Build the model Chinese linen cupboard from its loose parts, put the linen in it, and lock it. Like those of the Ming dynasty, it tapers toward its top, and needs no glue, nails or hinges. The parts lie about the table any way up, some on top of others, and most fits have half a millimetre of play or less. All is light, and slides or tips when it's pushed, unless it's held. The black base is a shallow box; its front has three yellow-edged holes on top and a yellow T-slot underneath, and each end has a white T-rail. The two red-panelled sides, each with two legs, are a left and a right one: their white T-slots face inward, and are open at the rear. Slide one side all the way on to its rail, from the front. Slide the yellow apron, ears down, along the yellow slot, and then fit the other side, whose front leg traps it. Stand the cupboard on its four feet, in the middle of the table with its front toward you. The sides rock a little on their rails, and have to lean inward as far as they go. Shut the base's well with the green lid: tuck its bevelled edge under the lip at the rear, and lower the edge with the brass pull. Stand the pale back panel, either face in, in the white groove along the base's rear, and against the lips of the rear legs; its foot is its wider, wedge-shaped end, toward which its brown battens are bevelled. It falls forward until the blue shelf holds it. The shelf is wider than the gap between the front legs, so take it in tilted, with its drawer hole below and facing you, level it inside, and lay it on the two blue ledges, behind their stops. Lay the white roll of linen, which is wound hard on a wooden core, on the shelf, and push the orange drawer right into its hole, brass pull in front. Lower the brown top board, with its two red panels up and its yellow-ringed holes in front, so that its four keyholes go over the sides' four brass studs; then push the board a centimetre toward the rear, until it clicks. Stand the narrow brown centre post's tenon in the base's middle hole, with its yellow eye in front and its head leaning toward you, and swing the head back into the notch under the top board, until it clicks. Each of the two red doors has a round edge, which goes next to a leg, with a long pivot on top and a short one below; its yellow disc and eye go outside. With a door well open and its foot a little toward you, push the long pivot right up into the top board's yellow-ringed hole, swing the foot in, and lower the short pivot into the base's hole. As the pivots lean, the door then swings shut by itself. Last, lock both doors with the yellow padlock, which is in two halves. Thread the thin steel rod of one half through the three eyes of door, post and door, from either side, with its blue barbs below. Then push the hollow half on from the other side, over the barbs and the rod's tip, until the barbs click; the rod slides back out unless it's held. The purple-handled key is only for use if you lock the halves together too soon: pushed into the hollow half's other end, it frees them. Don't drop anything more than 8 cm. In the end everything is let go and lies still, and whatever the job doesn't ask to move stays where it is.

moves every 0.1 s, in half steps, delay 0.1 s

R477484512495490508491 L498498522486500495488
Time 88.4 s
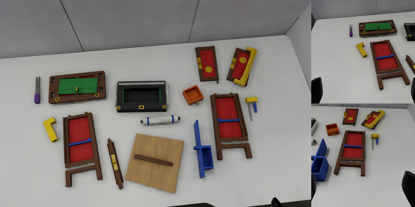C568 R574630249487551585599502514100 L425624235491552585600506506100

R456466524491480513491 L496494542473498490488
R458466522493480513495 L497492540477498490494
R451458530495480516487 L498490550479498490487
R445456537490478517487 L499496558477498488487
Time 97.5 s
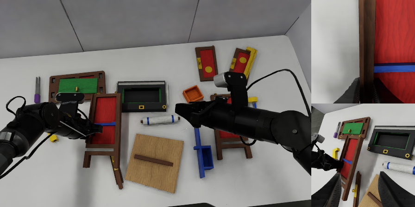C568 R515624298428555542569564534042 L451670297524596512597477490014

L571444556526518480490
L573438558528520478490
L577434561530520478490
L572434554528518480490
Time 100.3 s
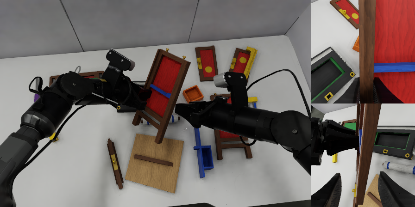C568 R515624298428555542569564534042 L494640316568567531566464433014

L511464509509498493490
L508472505504498494490
L504480502
L500486502
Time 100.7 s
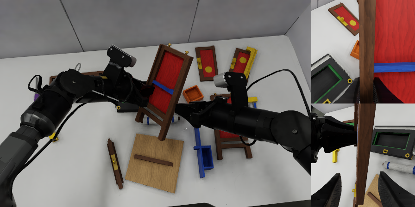C568 R515624298428555542569564534042 L495637317569564532565464433014

L498492502
hold
hold
hold
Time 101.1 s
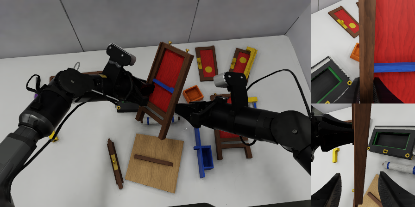C568 R515624298428555542569564534042 L495635317570564533565464433014

R487510507498498502500
R477518514496496502500
R475520516496496502500
R475510516498496502500
R479504516
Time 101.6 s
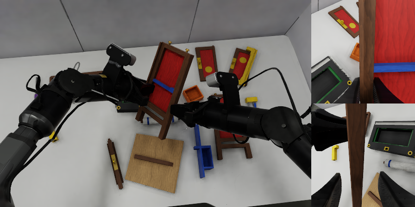C568 R513628299427557539568565533042 L495635317570564533565464433014

R481502514
R485500513
R485498511
R485498513
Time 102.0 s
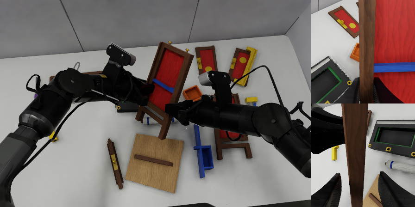C568 R510630300427557537568566533042 L495635317570564533565464433014

R485498513
R487498511
R491494509
R493492507
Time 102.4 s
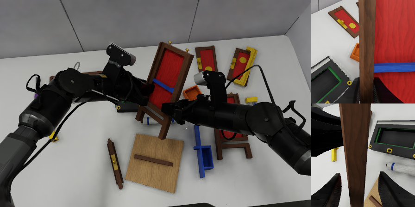C568 R508632301427557537568566533042 L495635317570564533565464433014

R496490506
R497490506
R497490506
R497490506
R500490504
R500494502
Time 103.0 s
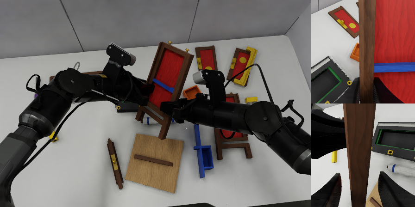C568 R507631302426556538568566533042 L495635317570564533565464433014

hold
hold
hold
R500498500500500500460
R500500500500500500460
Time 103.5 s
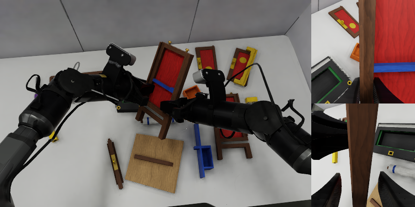C568 R507631302426556538567566533035 L495635317570564533565464433014

R500500500500500502473
R500500500500500500486
R500500500500500500486
R500502498498500500486
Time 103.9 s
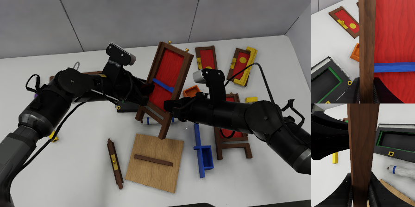C568 R507631302426556538567566534016 L495635317570564533565464433014

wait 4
L500502498500500500521
L500502498500500500521
L500502498500500500516
L500504500
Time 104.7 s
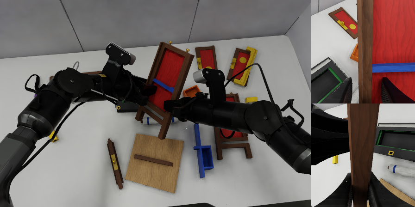C568 R507631302426556538567567532016 L495634317570563534565464433033

L500506500
L500506500
L500506500
L500506498
L500506500
L500506500
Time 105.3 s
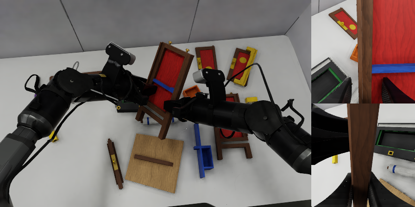C568 R507631302427556538567566533016 L495634317570563534565464433033

L500504498
L486492495
L475478490502500500500
L467472485
L465470483
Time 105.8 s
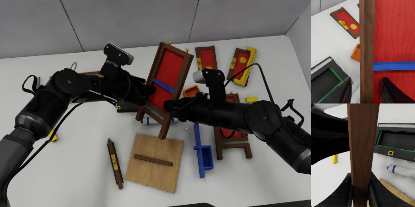C568 R507631302427556538567566533016 L493633317569563535566465433033

R528512506507496489490 L472472480
R555524511512490477490 L476476478
R553524511512490479490 L484480481
R565522510512492475490 L509478463492502497500
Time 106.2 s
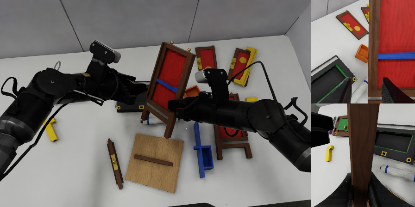C568 R511633303429560538571560538016 L488629316569562537567465434033

R571518510512492473490 L531472446486500495500
R569514510512492473490 L539474441484500495500
R572512508512492473490 L542470433484498495500
R572508506512492475490 L538468427483496492500
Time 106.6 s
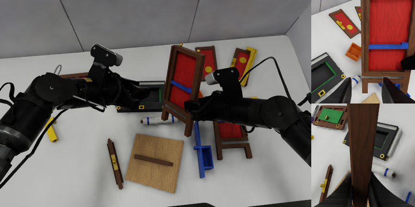C568 R521637305436567538576547545016 L492625309571562534566459438033

R576506506512492475490 L539464419481496492500
R556504503510496481490 L527472442486498495500
R556506497508496481490 L523472442486496495506
R563508493506494478490 L522472434484494495506
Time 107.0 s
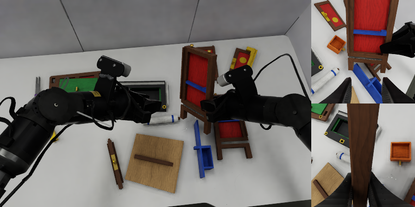C568 R532638306444573539579534551016 L497619299573561531566450444035

R573510492506492474490 L525468420483494492500
R557508495506494480490 L519474439488496495500
R555510489504494478490 L515474441489494493500
R559512485502492476490 L514474435485492493500
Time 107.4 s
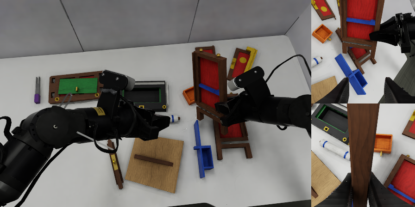C568 R540639305450578539580523556016 L501615289574561528565443451039

R570514480500490472490 L517470421483492490500
R552510484500494480490 L511478443488494495500
R556514479498492478490 L507478444488494495500
R567518474496490474490 L505480442486494495500
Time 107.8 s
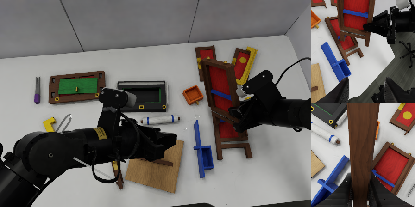C568 R550641303459583537579512560016 L504611278576560525564435459039

R565518473496490474490 L505480444488494495500
R569522468492490471490 L503488464494496497500
R571526464490488471490 L499494484
R563522469490490475490 L498498496
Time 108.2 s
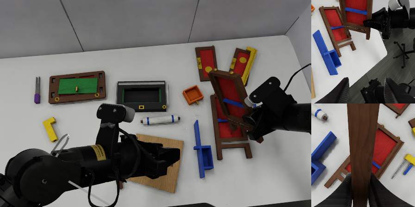C568 R560644298471590532575501566016 L505608270577559524563430467039

R565526465488490473490
R571526464484488471490
R563524467486490475490
R567524464484490475490
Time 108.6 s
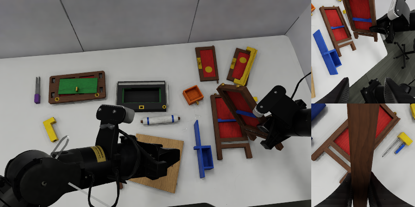C568 R571648293483596524569495572016 L504608270577559524564430467039

R572528460482490472490
R563524465482492476490
R567526464480492474490
R574526460476490474490
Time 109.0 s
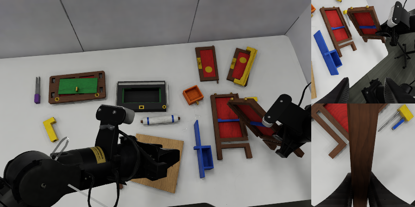C568 R581650288495599515564491577016 L504608270577559525564431466039

R565526463478492476490
R570526460476492476490
R574526458474492476490
R566522461476492478490
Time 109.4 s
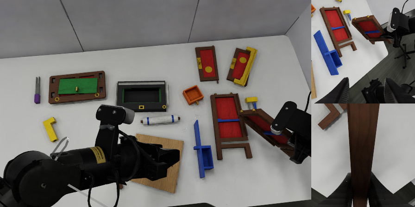C568 R592653284508600506558491581016 L504608270577559525564431466039

R570522460474492478490
R572524460474492478490
R566522461476494478490
R557524463475494482490
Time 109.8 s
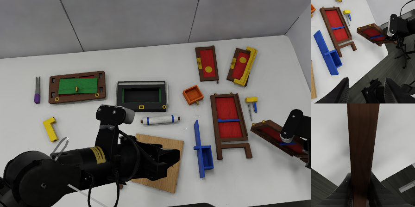C568 R603656279520598495552494585016 L504608270577559525564431466039

R549524468479496484490
R541524469481498488490
R534522473485498491490
R526520478487500493490
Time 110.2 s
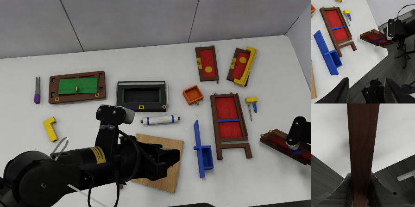C568 R610659275529595486549498587016 L504608270577559525564431466039

R517520485490500495490
R509522489494500496490
R505524492
R505526492
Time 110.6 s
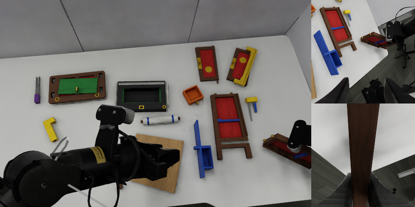C568 R612661274531594483547500588016 L504608270577559525564431466039

R503526494
R503522494
R503514494
R503510494
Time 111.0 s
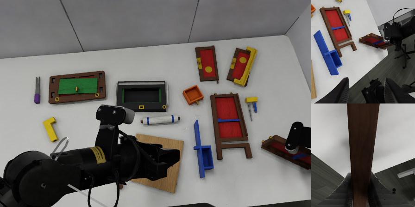C568 R612664274532593483547500588016 L504608270577559525564431466039

R503508492
R503508492
R503508494
R503506494
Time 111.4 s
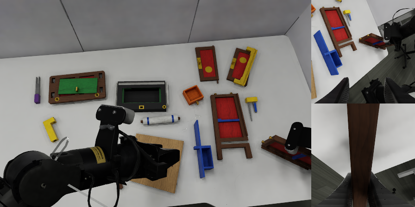C568 R612664274532593483547500588016 L504608270577559525564431466039

R502504496
hold
hold
hold
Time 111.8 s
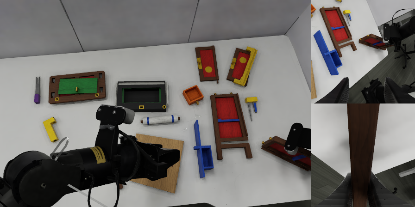C568 R613665273532593482548501588016 L504608270577559525564431466039

hold
R500506498498502502490
R500512498
R500516498
R498518498498502502490
R498512498
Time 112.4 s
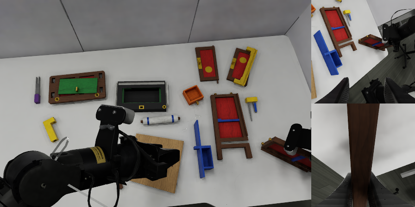C568 R613667273531593481549502587016 L504608270577559525564431466039

R500506500
R500504500
R500504500
R500504500
R500504500
R500504500
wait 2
R500504498500500500525 L506520521494500497500
R500504498500500500525 L510540543488500497500
R498504500500500500520 L512542543488500497500
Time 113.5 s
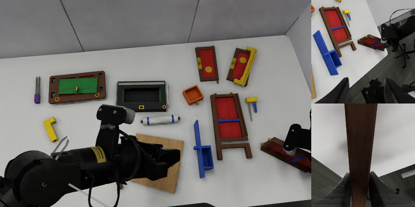C568 R613668273531593480549502587028 L505609271577559524564430466039

L512548551486498495500
L511550557487498493500
L511550559489498491500
L507552563489496491500
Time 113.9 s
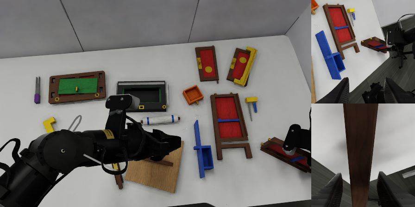C568 R613668273531593480549503587040 L506618279578559521563427473039

L502552564489496489500
R492478505 L502534546493498491500
R485460509502498502500 L502516524496500496500
R479440514 L503502510
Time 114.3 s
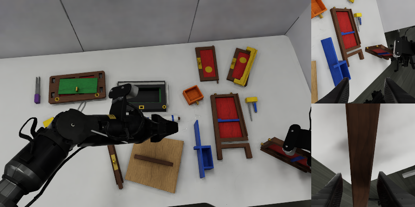C568 R613667273531593480549502587040 L506626288579557520561423479039

R474430518504500502500 L504498504
R459440535514506505500 L504500504
R446454550526512506500
R435472557531522509500
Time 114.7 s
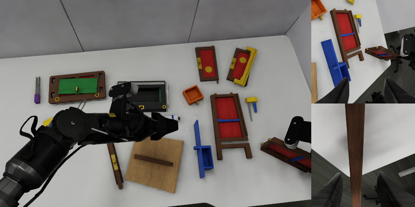C568 R609658277531594484549499587040 L506626288580557521560423479039

R429482554535530511500
R427494554533534515500
R427500554533536517500
R429506556529538519500
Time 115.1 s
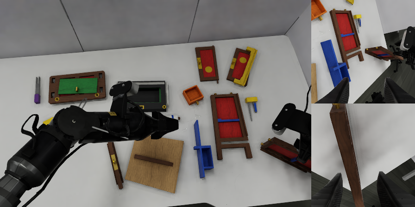C568 R599656284525597494562488578040 L506626289580557520560423479039

R429512554527540518500
R431520550520542520496
R434524549516544519500
R440530547512546519500
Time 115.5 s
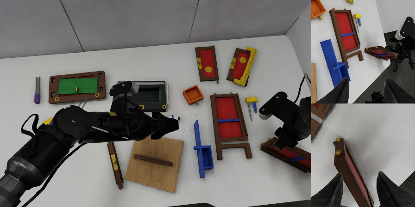C568 R589659291517598502578485561038 L506626289580557520560423479039

R442534547510546519500
R448540544506546519500
R452544540502544518500
R465530529501532512500
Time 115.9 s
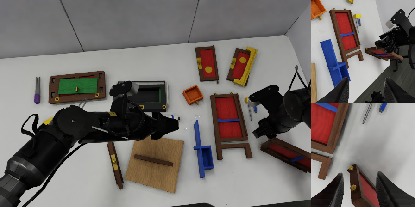C568 R582664296511599503590489543036 L506626289580557520560423479039

R470526524501530510500
R472524522501528510500
R472526524501528510500
R476516520501520510500
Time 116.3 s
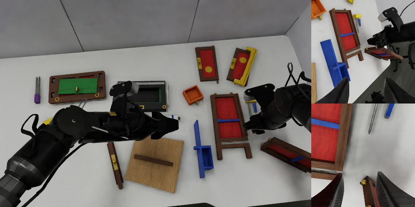C568 R578671299506600500597495524036 L506626289580557520560423479039

R476510518501518508500
R476508518503516508500
R476508518503516506500
R476508518503516506500
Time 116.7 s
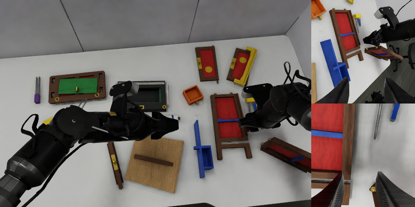C568 R575673300503600499599497515036 L506626289580557520560423479039

R476506518503514506500
R477506516503516506500
R479504514503512506500
R483502513503508506500
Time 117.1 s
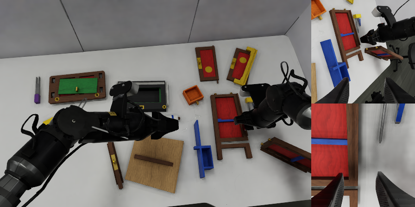C568 R573675301501600499600499508036 L506626289580557520560423479039

R487500513504504504500
R489498511
R491498511
R491498511
